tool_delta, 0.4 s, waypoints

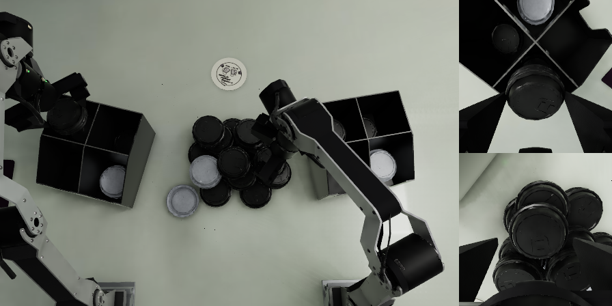R 110 755 173, -9 100 -4, -57 -8 -81, 88. L -353 677 250, -1 100 -1, -86 -1 -52, 82. Camera 856, 1 97 23, 100 -1 0

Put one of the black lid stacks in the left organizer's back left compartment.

R499501520500500499500 L499499528501500500489
